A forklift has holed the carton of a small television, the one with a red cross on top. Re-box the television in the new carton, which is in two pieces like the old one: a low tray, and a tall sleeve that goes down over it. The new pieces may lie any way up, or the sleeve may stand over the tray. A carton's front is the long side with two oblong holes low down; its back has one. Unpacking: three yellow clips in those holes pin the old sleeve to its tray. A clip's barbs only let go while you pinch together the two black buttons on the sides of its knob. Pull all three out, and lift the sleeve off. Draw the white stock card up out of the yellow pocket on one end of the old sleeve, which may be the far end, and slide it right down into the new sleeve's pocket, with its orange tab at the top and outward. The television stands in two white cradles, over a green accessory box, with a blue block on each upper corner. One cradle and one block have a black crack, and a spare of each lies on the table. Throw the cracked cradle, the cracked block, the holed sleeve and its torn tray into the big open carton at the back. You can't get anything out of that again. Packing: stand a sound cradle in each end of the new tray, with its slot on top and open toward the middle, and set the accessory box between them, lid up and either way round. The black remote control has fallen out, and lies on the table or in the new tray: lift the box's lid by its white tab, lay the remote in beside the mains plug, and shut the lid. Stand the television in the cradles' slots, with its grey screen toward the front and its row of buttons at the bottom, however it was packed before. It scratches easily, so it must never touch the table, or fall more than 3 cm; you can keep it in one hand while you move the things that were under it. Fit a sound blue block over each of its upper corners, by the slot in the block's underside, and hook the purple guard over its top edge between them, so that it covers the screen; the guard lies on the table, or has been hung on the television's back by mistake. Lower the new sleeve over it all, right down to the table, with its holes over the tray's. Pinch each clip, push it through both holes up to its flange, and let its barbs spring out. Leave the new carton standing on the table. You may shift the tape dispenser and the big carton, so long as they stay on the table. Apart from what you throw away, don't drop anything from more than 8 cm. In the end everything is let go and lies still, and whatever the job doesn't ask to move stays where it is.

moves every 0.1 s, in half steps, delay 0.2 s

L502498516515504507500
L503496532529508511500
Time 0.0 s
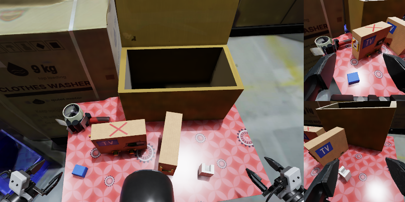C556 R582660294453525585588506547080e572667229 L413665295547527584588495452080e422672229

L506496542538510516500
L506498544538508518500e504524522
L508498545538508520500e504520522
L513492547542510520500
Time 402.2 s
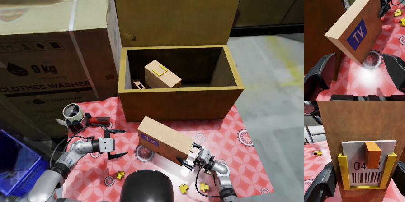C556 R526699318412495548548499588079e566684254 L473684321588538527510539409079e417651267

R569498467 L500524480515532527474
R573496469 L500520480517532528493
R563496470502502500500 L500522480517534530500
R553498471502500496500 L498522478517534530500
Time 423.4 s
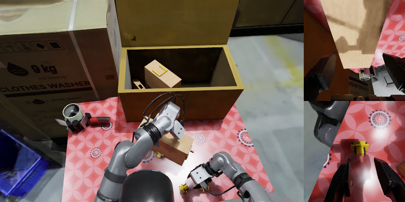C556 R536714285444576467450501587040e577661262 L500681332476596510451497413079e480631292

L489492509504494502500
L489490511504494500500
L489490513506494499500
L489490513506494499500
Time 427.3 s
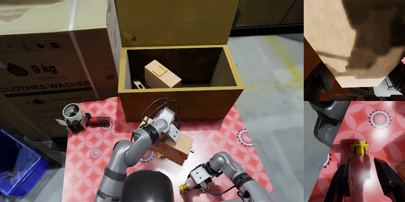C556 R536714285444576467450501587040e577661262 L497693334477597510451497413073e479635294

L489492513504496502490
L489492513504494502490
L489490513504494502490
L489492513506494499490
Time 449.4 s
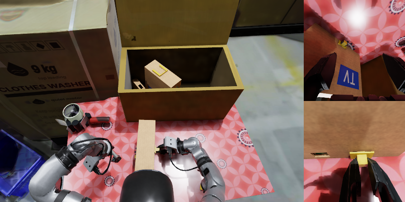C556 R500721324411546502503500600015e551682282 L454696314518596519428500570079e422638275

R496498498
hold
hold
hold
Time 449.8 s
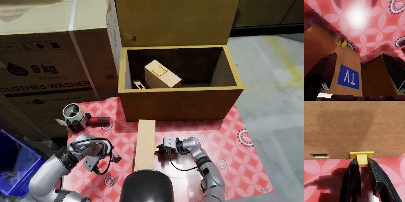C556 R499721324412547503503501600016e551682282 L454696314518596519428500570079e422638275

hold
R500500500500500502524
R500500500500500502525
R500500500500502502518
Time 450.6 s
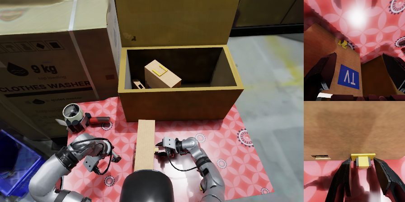C556 R499721324411546502502500600038e551682282 L454696314518596519428500570079e422638275

R504502504
R502502502
R502500502
hold
hold
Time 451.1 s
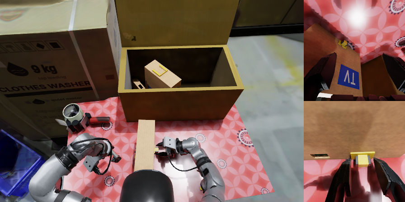C556 R499721324411546503503500600038e551682282 L454696314518596519428500570079e422638275

hold
hold
R524488502
R546476500
R558470494
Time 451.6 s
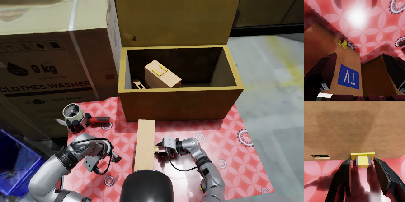C556 R499721324411546503503500600038e552682282 L454696314518596519428500570079e422638275

R555470491
R557476482500500500500
R560480478
R563484468500502498500
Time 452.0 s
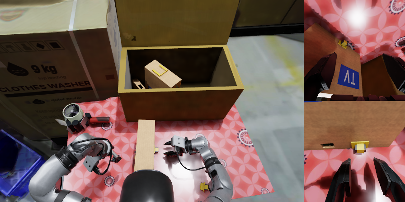C556 R511716323412547504505501600038e559679278 L454696314518596519428500570079e422638275

R565486464
R547488471
R543488470504502500500
R553492463504504496500
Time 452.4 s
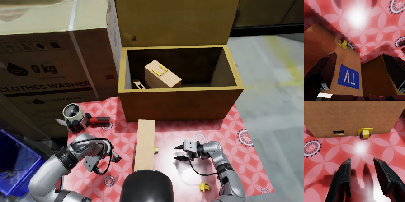C556 R522715318413548504506502600038e566676272 L454696314518596519428500570079e422638275

R555494463501506494500
R551490465504506496500
R556490458502506496500
R556490456501506494500
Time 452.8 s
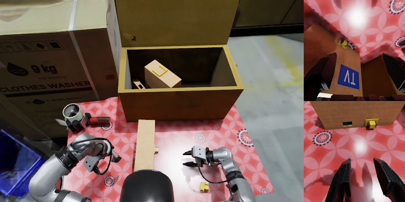C556 R531714310414551506508502600038e571673265 L454696314518596519428500570079e422638275

R554488457503506494500
R558488454503508492500
R558488456503508492500
R556488454501510490500
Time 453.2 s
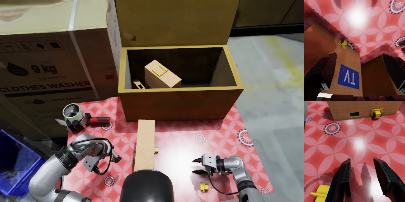C556 R541714301417555509512502599038e575668257 L454696314518596519428500570079e422638275

R556492452501510488500
R552492455501508488500
R537492472503506492500
R528500475501506492500
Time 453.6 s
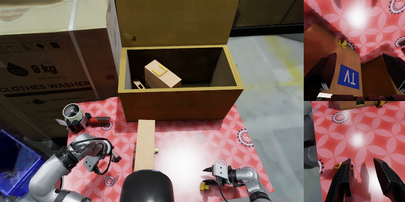C556 R550713292421560512518503598038e578661250 L454696314518596519428500570079e422638275

R526508473501506492500
R523512472499506492500e500494478
R522512476499504492500
R520512480499504492500
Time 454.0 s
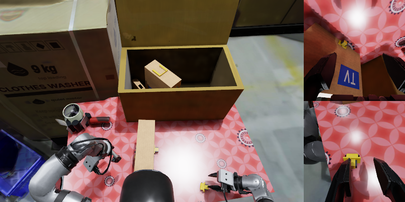C556 R554713287424563516521501598038e579658246 L454696314518596519428500570079e422638275

R518510480497504492500
R516510480497504492500
R516512480497502492500
R516510480497502492500
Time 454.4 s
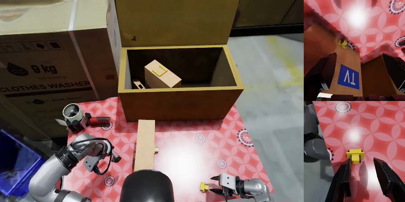C556 R556714284426565518524501597038e578657244 L454696314518596519428500570079e422638275

R516510480497502492500
R514508483495502494500
R513506489
R511506491
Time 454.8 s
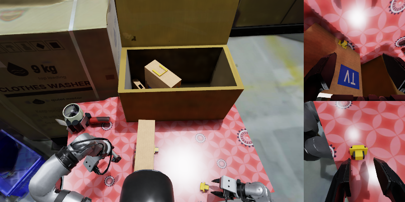C556 R557715282427566519525500597038e578656243 L454696314518596519428500570079e422638275

R509504491
R509504491
R511506491
R511506491
R511506491
R509506491
R509506491
R509504491
R509506491
R509506491
R509506491
R509506489
R509506489
R507504491
R507504491
R507504491
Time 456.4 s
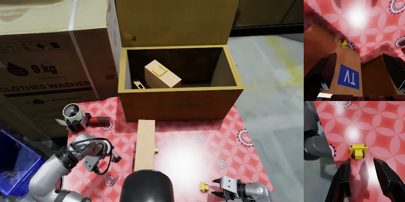C556 R558715282428566519525500597038e578657243 L454696314518596519428500570079e422638275

R507504493
R507504493
R507504493
R505504493
R505504493
R505504493
R507504493
R505504493
R505504493
R505504493
R507504493
R497514494
R489524495
R485526495498500496500
R487524493
R489520493
R491520495
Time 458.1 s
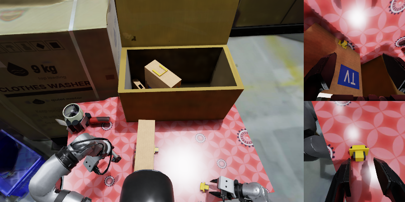C556 R556718283428567519525500597038e578658243 L454696314518596519428500570079e422638275

R491518495
R493516495
R495516492
R495514492
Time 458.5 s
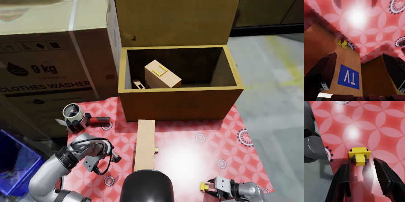C556 R553720283428567519525500597038e578659243 L454696314518596519428500570079e422638275

R497512492
R499510492
R499508494498500498462
R501506494498500498462
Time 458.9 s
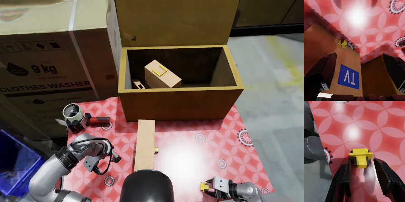C556 R552722283428567519525500597038e578660243 L454696314518596519428500570079e422638275

R501506494496500498477
R503504492496500498485
R503504492496500498485
R503504492498500498485
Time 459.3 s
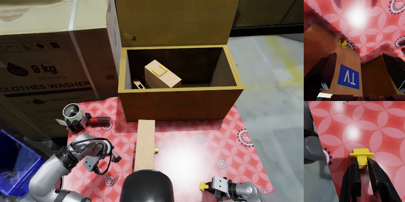C556 R552722284429567519525500597016e578660243 L454696314518596519428500570079e422638275

R503506492
R505506491
R505506491
R505504491
R503504492
R503504492
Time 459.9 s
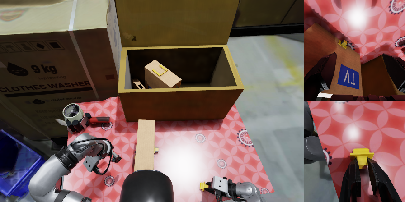C556 R552722284428567519525500597016e578660243 L454696314518596519428500570079e422638275

R503506492
R505506493
R505506491
R503504492
R503504492
R503506492
R505506493
R505504491
R505506491
